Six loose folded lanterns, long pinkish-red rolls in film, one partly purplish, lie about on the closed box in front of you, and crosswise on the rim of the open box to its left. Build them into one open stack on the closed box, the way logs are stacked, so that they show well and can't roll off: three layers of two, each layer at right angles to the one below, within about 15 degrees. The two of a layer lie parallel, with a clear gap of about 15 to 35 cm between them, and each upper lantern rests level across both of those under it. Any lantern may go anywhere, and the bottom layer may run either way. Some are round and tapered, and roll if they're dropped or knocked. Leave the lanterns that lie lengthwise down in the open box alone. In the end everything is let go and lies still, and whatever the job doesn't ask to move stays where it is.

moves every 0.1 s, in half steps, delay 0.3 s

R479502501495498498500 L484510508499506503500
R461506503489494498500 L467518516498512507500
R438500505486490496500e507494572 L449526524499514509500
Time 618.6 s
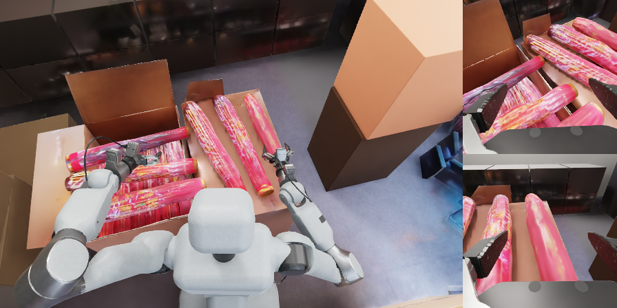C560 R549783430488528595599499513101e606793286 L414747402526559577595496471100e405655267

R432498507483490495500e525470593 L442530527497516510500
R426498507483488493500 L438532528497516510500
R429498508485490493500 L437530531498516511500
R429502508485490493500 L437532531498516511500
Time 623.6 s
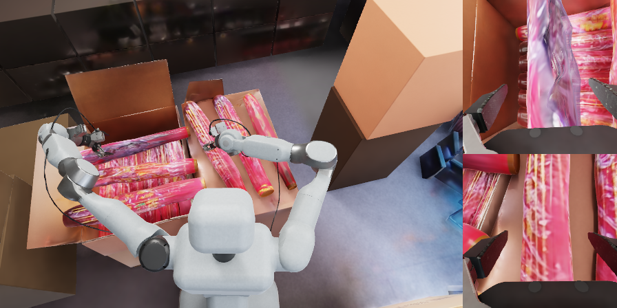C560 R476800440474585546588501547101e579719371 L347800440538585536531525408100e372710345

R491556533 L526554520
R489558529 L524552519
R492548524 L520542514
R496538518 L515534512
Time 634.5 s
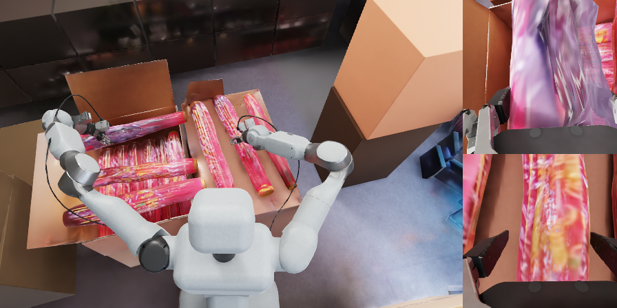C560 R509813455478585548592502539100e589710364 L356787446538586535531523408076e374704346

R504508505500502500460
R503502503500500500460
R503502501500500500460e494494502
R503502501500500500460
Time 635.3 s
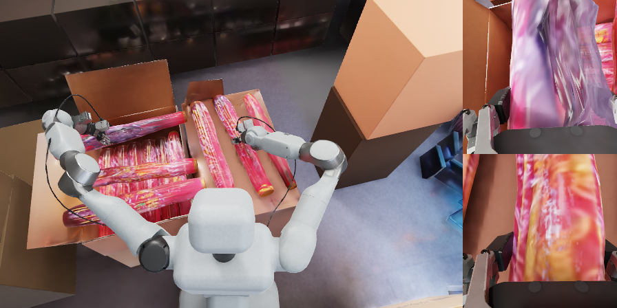C560 R508819459478585548592502538077e585714367 L356787446538586535531523408076e374704346

R498400507
R497386510
R496388508
R498414507
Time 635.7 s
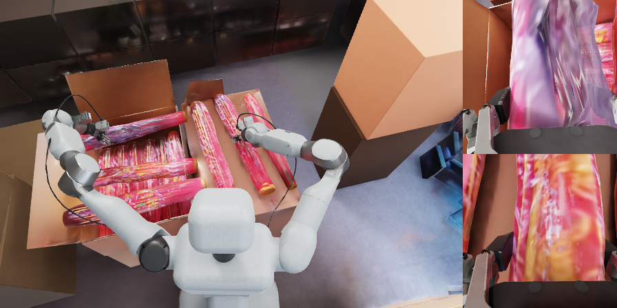C560 R509812458479586547592501538077e586709365 L356787446538586535531523408076e374704346

R498434507
R501466502e492468490
R499482504e491474493
R499492504
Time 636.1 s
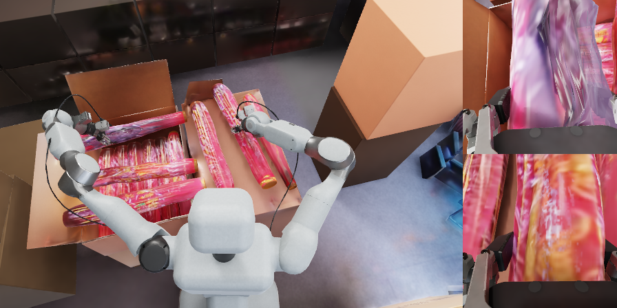C560 R508795459479585548592501538077e587702362 L356787446538586535531523408076e374704346

R499494503
R497492503
R499492503
R499494503
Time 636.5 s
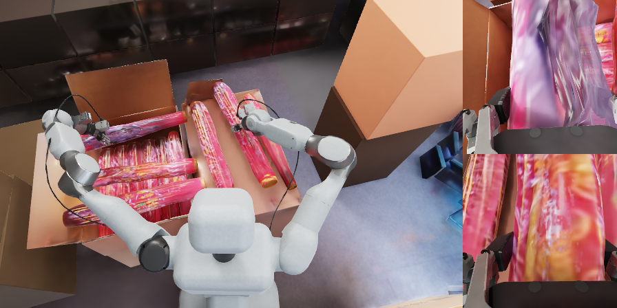C560 R509792459479585548592501538077e587698361 L356787446538586535531523408076e374704346

R498496501
hold
hold
hold
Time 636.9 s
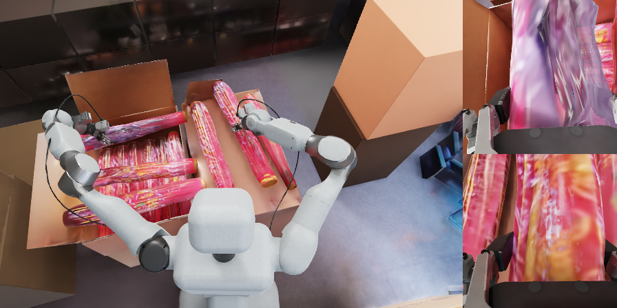C560 R508791459479585548592502538077e587697361 L356787446538586535531523408076e374704346

hold
R513490500 L518500504
R525480499500502500490 L535500509
R543468502 L555498512
R551464501500504500490e516464469 L562500514
R554460502e513456466 L569500514
R554458502 L570500511501502497490
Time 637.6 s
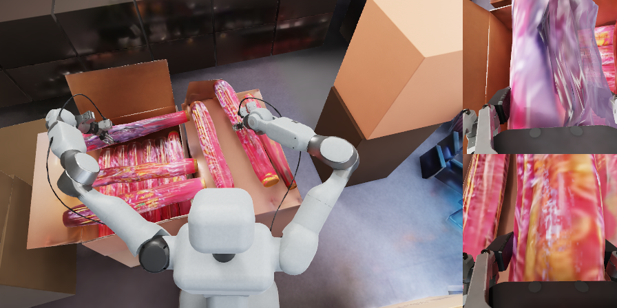C560 R511789459479585548593502538077e588696359 L360787448538586535532524408076e375701345

R555462499502504499490 L570500511
R553462500 L570502511
R551462499500504500490e506462468 L570500513
R551460501e499456467 L570500513
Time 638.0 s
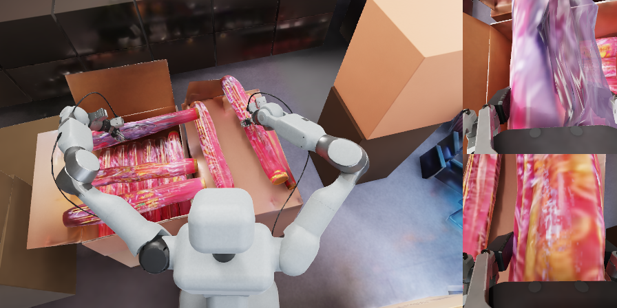C560 R521781459479585549593502536077e592690353 L373787451538585536532524408076e378695345

R556458503 L570500513
R556460503499504498490 L573498514
R554462502e503472471 L573498514e531478516
R552458503503504501490e492458467 L573498514e532480518
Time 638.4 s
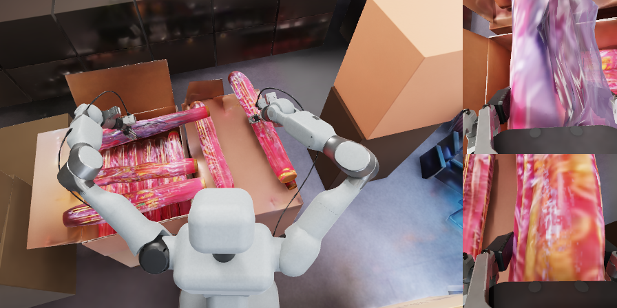C560 R531773458480585549594502535077e594684346 L387787454538585536532524408076e382691346

R556458503 L566502513499502498490
R556460503499504498490 L567500514
R547466502e472456476 L569502516
R542470504501504497490 L573502514
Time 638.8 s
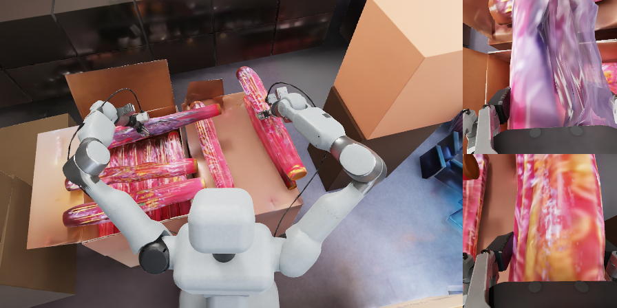C560 R541766458481585549594502533077e594678340 L401787458539585536531524408076e387687349

R526484501 L570502513
R511496500e473474495 L570502513
Re461470497 L571502515
R507498502 L570502513
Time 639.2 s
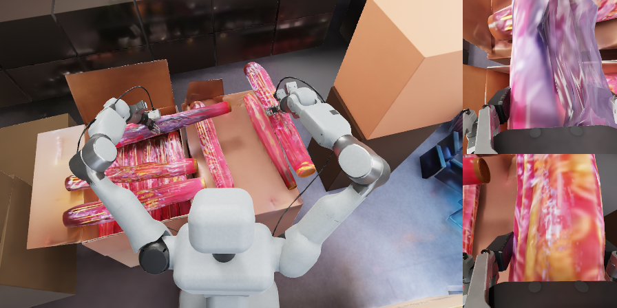C560 R548760458482585549595502532077e591672336 L413787461540585536532524408076e391685351

R507500502 L570502513
Re468478499 L570502513501502497490
Re453470498 L571502515
R509498501 L569502514e544496522
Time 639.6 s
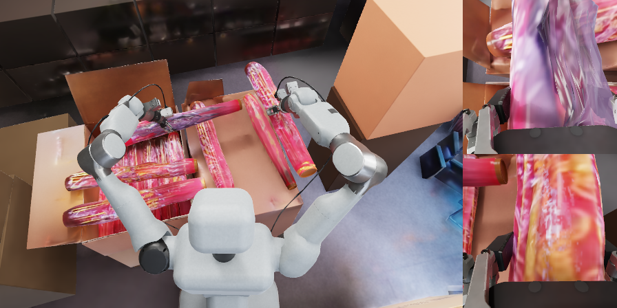C560 R549759458482585549595502531077e586667335 L428787464540585536532524408076e398684355

R504498501 L569502516e546496522
Re459476498 L565502515
Re449472499 L564502518
R504498501 L568500518
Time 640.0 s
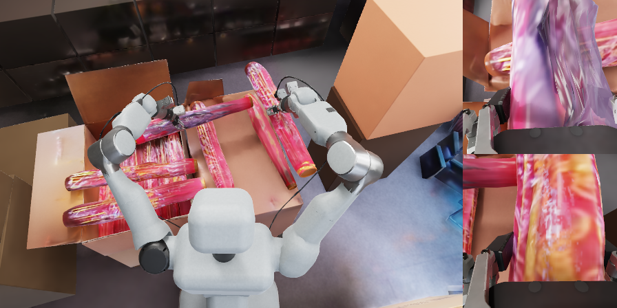C560 R549759458483585549595501531077e582665335 L443787468541584536531524408076e405683359

L568500518
L567500516501502497490
Re464484500 L568498518
Re462484501 L566500519
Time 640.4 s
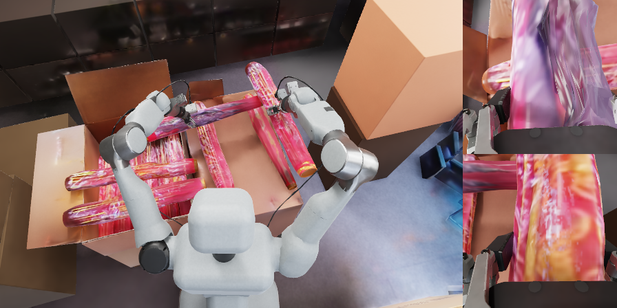C560 R550759458483585549595501531077e578663335 L455787470541584536531524408076e412683362

L569498520
L568498518
L566498519e519522517
L566498519e515526518
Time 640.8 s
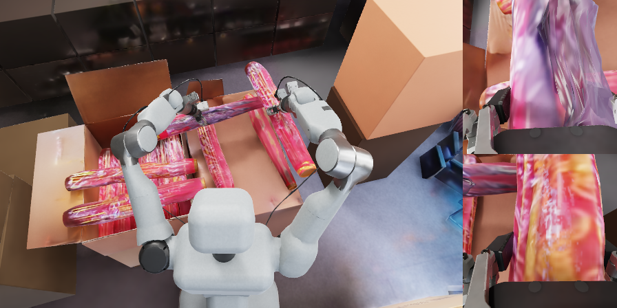C560 R549759458483585549595501531077e573661335 L470788474542584535531524408076e420686366

L571500519
L566502519501500497490
Re485494501 L539504514
Re485494501 L523514511
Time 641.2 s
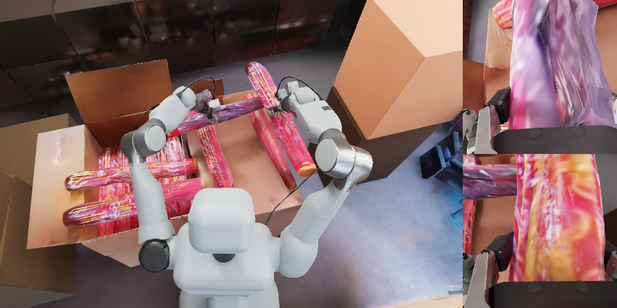C560 R550759458483585549595502531077e573660335 L484788477542584535531524408076e425689370

L519522510e492530513
L523526505e488534515
L521518505
L508508506
